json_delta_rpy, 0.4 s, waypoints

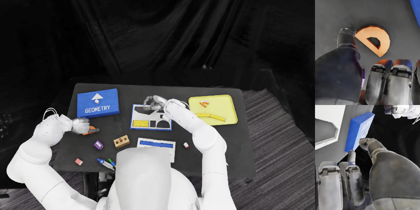R 573 47 96, -18 86 -48, -93 1 37, 21, tips -43 -81 197, -41 -108 196, -22 -77 99, -3 -78 93, 16 -85 82. L 451 409 32, 33 8 -94, 24 -97 0, 94, tips -63 42 199, -66 151 196, -28 75 100, -8 77 94, 9 86 86. Camera 78 -28 1154, 43 -1 -90, -1 -100 0

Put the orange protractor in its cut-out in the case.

{"right": {"position": {"x": 0.0, "y": -0.1, "z": 0.0}, "grip": 0.24, "thumb": {"thumb_x": 0.0, "thumb_y": -0.1, "thumb_z": 0.0}, "index": {"index_x": 0.1, "index_y": 0.3, "index_z": -0.1}, "middle": {"middle_x": 0.0, "middle_y": 0.0, "middle_z": -0.1}}, "left": {"position": {"x": -0.8, "y": 0.5, "z": -11.4}, "rotation": {"roll": 0.0, "pitch": -0.1, "yaw": 0.0}, "grip": 1.00, "thumb": {"thumb_x": 0.0, "thumb_y": 0.1, "thumb_z": 0.0}, "index": {"index_x": 0.1, "index_y": -0.2, "index_z": 0.1}, "ring": {"ring_x": 0.1, "ring_y": -0.1, "ring_z": 0.2}, "little": {"little_x": 0.0, "little_y": 0.1, "little_z": -0.1}}}
